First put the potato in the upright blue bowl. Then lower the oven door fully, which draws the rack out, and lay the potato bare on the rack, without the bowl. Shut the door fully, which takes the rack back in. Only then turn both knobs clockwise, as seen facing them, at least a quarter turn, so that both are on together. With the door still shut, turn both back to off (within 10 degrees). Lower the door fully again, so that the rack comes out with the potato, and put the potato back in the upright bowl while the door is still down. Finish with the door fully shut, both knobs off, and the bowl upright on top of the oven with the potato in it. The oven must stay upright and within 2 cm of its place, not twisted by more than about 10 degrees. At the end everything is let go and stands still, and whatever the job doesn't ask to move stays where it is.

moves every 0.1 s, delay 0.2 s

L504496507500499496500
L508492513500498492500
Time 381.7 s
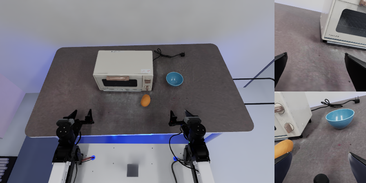C557 R554690334479524595595527514088 L419689336511522597598480493088

L512483523502496487493
L514475529503494483493
L509477521505495487494
R497499504498501500500 L509478521505495486492
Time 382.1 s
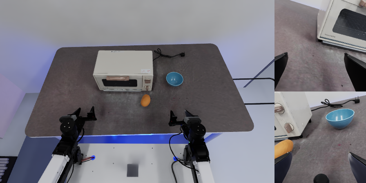C557 R554690334479524595595527514088 L425688342513525596594467496083

R493498508497502499500 L514481525502495483492
R496493509499503499500 L512482522502495485495
R494487515499505499500 L513481521503494483492
R488487521496506499500 L516483522501494480493
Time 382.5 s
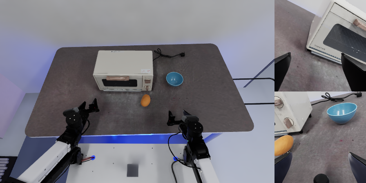C557 R552692336479530593596526513088 L430681350512520597587451499076

R482485527493508498500 L519482523501494478489
R480483530492511498500 L518483521501494478492
R487487522495509499500 L511489514501495484495
R485492519493509499500 L511491512501495485492
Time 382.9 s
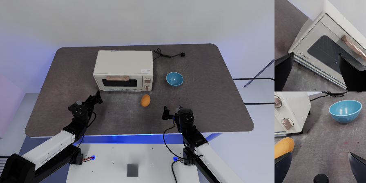C557 R544689344485542590597524505088 L437676358512517598573432503065

R478495520489510498500 L514491513500495483493
R480496516491509498500 L512491512500495485495
R481500513489510497500 L512492511500495484492
R476501514486511496500 L515492511500494482493
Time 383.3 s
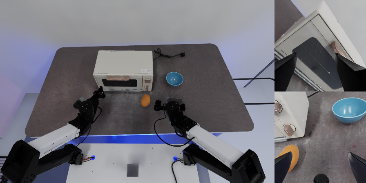C557 R536687350494552585598521494088 L443673362511515598558419506059

R481500510490508497500 L512494508500496486495
R482504506489509496495 L512494507500495484492
R476505507486511495495 L515495508500495481492
R482503504490508497500 L511496506500496486495
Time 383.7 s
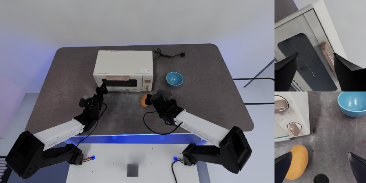C557 R528688354503563578597516484088 L448671365509514599543410508052

R486507498490509496500 L510498503500495487492
R484507498490509496500 L511499501500495486493
R481508497490508496500 L511500501499496486495
R487507495491507496500 L508499501500496488492
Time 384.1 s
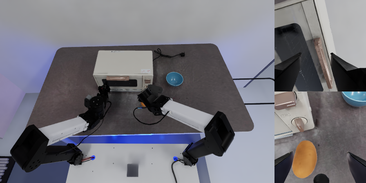C557 R517690356512575565596509472084 L454669366507512599523403510042

R490506495493506496500 L507500500499496491493
R492506495494505497500 L505502500499497493495
R494505496495504497500 L503502500499497495500
R495504497496503498500 L502503500499498496500
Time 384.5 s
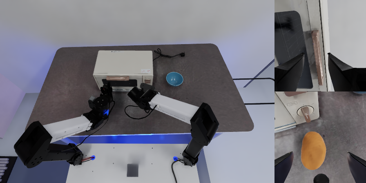C557 R512692354519580557594503465084 L458668366506511599509401511036

R495504497497503498500 L502501501500498496500
R495504497497503498500 L503502501500498497500
R495504497496503497500 L503501501500498497500
R497503498497502497500 L502501501500498497500
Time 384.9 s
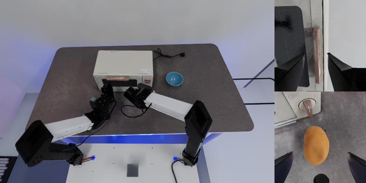C557 R509693353521582553593501462084 L459669366506511599504401511036

R500502498498501498500
hold
hold
hold
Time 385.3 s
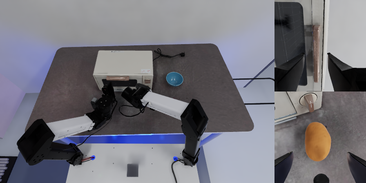C557 R508694352522584550592499461084 L460668366505511599500401511036

hold
hold
hold
hold
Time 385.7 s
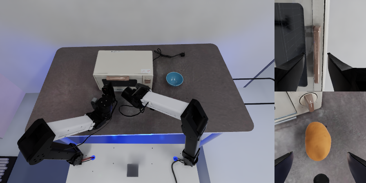C557 R508694352523584550592499461084 L460669366504511599501401511036

hold
R502512509501497499500
R503524516501493500500
R502532521500491500500
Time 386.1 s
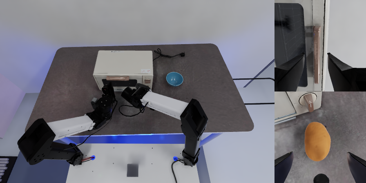C557 R508695352523583550592498461084 L460669366504511599501401511036

R500532522500490501500
R498527518500493501500
R499522515500496502500
R498512508500498502460
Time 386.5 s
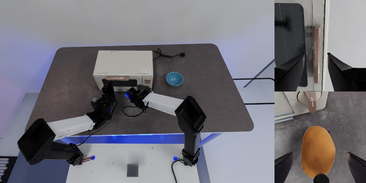C557 R510707360520583552595496469084 L460669366504511599501401511036

R498505503499498501460
R497501500499498501472
R497501500499499501485
R497501500499499501486
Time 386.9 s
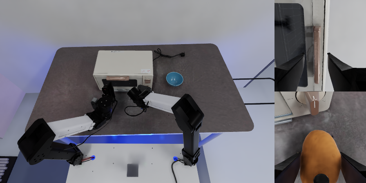C557 R511710362519583553595497470059 L460669366504511599501401511036

R498501499499499501486
R498486499
R498470499
R500451500
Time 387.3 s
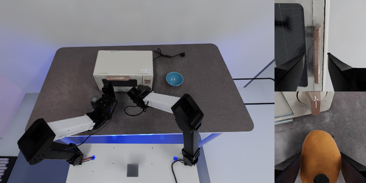C557 R510709362519583552596497471058 L460669366504511599501401511036

R501443500
R503463498
R504487497
R503501497
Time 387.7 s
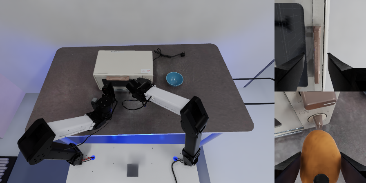C557 R509691363517583553596499471058 L460669366504511599501401511036

hold
hold
hold
hold
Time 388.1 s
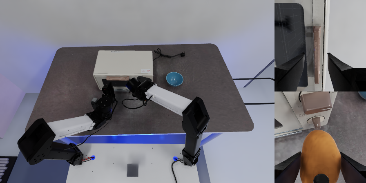C557 R510691362518584552596498471058 L460669366504511599501401511036

R514500496
R528500492501502500490
R536498496501503501490
R537497503502503501490
R534498506
R532498512501501501490
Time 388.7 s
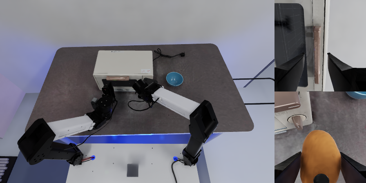C557 R522691360520584551595497468058 L460669366504511599501401511036

R531498518
R529499520501501501490
R527498522
R526498525501501501490
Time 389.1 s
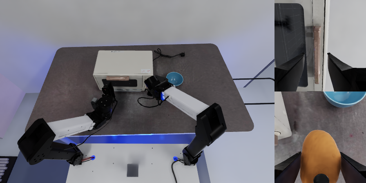C557 R534692364522584551594497465058 L460669366504511599501401511036

R526498526
R524498528
R522498531501500501490
R521498531
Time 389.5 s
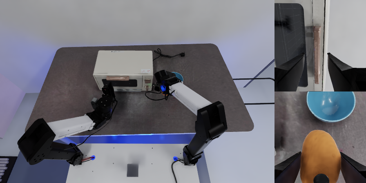C557 R546692374523584550593497463058 L460669366504511599501401511036

R520498532
R519497533501500501490
R516497532
R510498521
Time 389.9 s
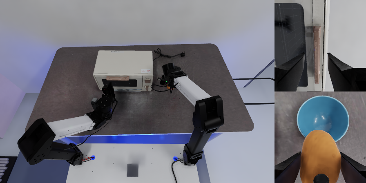C557 R554692385523584549592497461058 L460669366504511599501401511036

R508499516
R507499516
R508499516501500501490
R506499513
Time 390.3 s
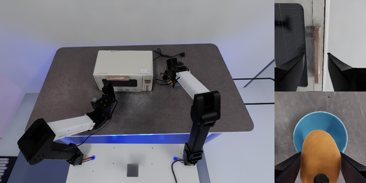C557 R558692393523584550592497461058 L460669366504511599501401511036

R504499511
R504499510
R504499509
R504499509
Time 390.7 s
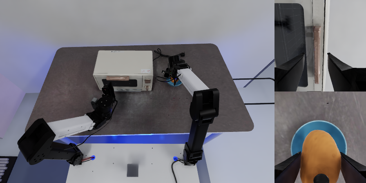C557 R560692396523584550592498461058 L460669366504511599501401511036

R503499509500500501490
R503499508
R501499504
R500499502
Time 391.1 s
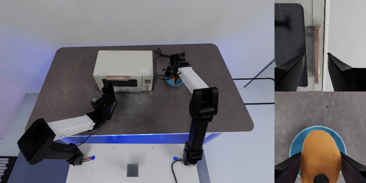C557 R562692399524584549592497460058 L460669366504511599501401511036

R499499502
R499499502
R499499502
R500499502
R500499502
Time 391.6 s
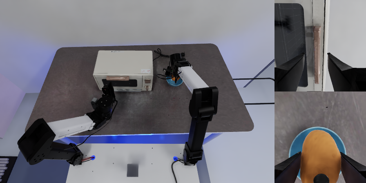C557 R562692399523584549592498461058 L460669366504511599501401511036

hold
hold
hold
hold
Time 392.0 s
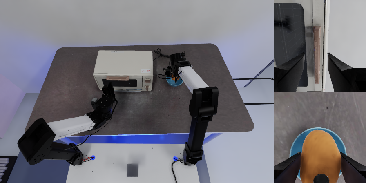C557 R562692400523584550592498461058 L460669366504511599501401511036

R500514503
R500528506
R500535506
R500531505
R500523504
R501520502
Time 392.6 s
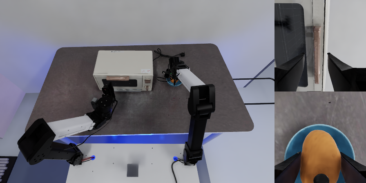C557 R562702401523584549592498461058 L460669366504511599501401511036

R501511500
R501504500
R501501499500500500514
R501501499500500500512
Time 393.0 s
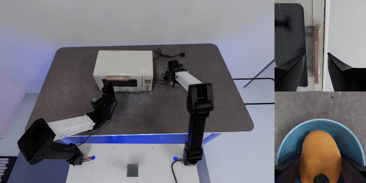C557 R562707402523584550592498461058 L460669366504511599501401511036

R501501499500501500509
hold
R500501498
R500501498
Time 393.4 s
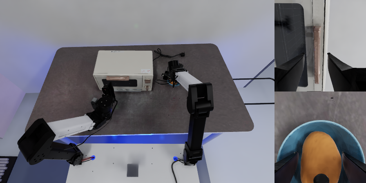C557 R562707402523583550592499461069 L460669366504511599501401511036

R499488496
R498476494
R508470486501500505482
R518470479503500510482
R521482479503500512462
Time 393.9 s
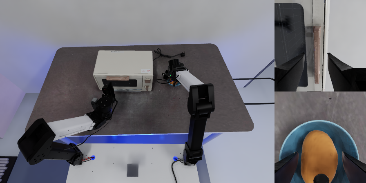C557 R562701400521584550592500461062 L460669366504511599501401511036

R516492486502499510471
R508497491502498507483
R505496494502498506500
R505494496502499504500
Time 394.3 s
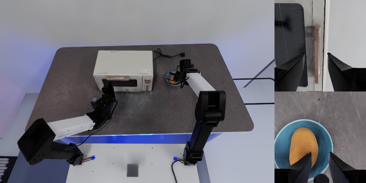C557 R569697393511585552591513460025 L460669366504511599501401511036

R505495497502499504500
R505496496502499503500
R505496496502499504500
R505495497502499503500
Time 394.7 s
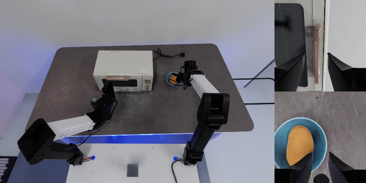C557 R572696391507585553590518460025 L460669366504511599501401511036

R503496499502499503500
R500497500
R499497501
R499497502
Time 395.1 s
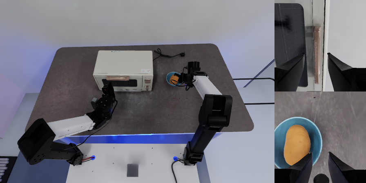C557 R573695389504584553589521460025 L460669366504511599501401511036

R499497502
R500497502
R500497501
R500498501
hold
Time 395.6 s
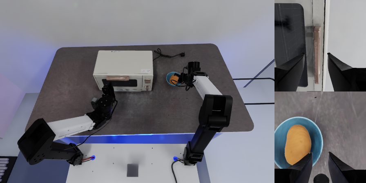C557 R573695389503584554590522461025 L460669366504511599501401511036

hold
hold
R501511506
R501522511
R501528514
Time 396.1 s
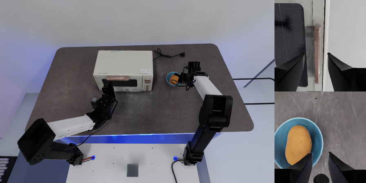C557 R573695390503584555590522461025 L460669366504511599501401511036

R501527513
R501522512
R501519512
R501510508500500500475
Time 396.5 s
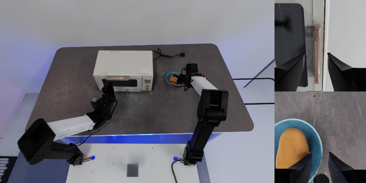C557 R573705395503584554590522461025 L460669366504511599501401511036

R500505503500500500475
R500502501500500500487
R500502500500501500494
R500502500500501500494
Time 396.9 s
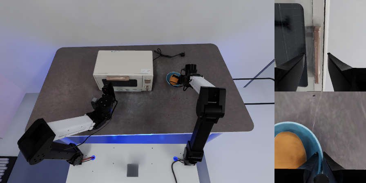C557 R574707397503584554590522461007 L460669366504511599501401511036

R500502500500500500494
R500488500
R500474500
R500461500
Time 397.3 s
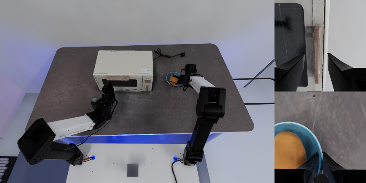C557 R574707397503584554590522461007 L460669366504511599501401511036

R500455499
R500472497
R500490496
R500501497
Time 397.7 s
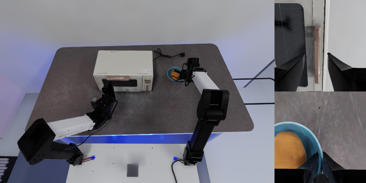C557 R574693398503583556590522462007 L460669366504511599501401511036

hold
hold
hold
hold
R498500494500496500494
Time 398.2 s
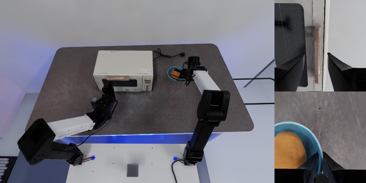C557 R574693397503584554590522461007 L460669366504511599501401511036

R496501488500491500494
R493501485500486500494
R492499485502484500494
R490500482502481500494
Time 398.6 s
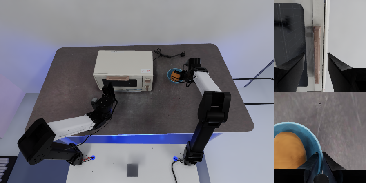C557 R573694394500585553592521467007 L460669366504511599501401511036

R489500479502479500494
R489500478501477500494
R488501477501476501494
R487502475501476501494
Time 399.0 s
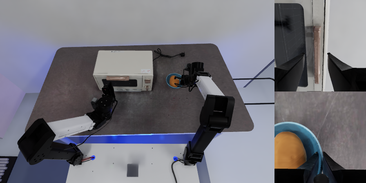C557 R570695385486584552597521491007 L460669366504511599501401511036

R486503474501476501494
R486502474501476501494
R487502474501477501494
R487502473500476501494
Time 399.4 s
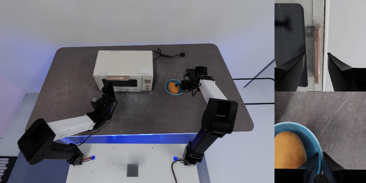C557 R567696376472584547596522518007 L460669366504511599501401511036

R486502473500476502494
R486503472500476502494
R486504471500476502494
R487510476500480502494
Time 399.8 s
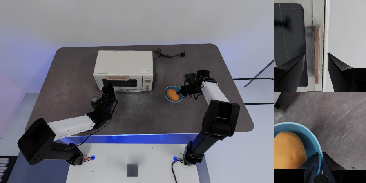C557 R564697368462584538589521541007 L460669366504511599501401511036

R489516480500484503494
R492520488501491503494
R494521495501496503494
R495512500501498502494
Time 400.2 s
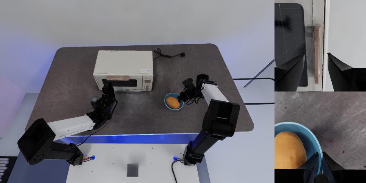C557 R561704360454584528577522560007 L460669366504511599501401511036

R496503500501499503494
R495498499500499503520
R495498498500499503520
R496498498500499503516
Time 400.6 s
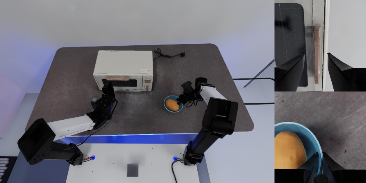C557 R561707360454584529577521561010 L460669366504511599501401511036

R496499498
R497500498
R499500498
R499500498
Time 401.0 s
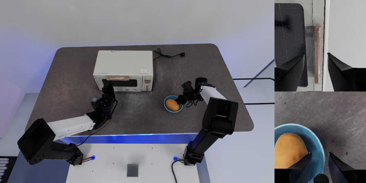C557 R560706360452583529576523561025 L460669366504511599501401511036

R505487495
R512474493
R507466485503500496516
R498466476504499492516
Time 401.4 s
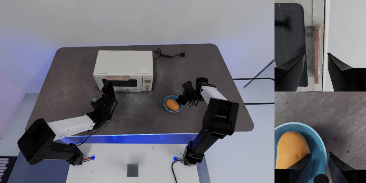C557 R562702359452583529576523561025 L460669366504511599501401511036

R491478476504499490538
R490491482503500491530
R492498488503501492518
R495496493503502493500
